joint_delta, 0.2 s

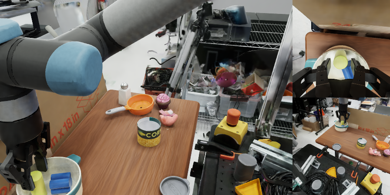R joints -175 -57 90 -123 -90 -6, 648 193 69, 1 0 -100, 19 -98 0, 42. Camera 305 454 461, 31 -81 -50, -93 -36 0

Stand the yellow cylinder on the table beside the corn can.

R501504501497500501501
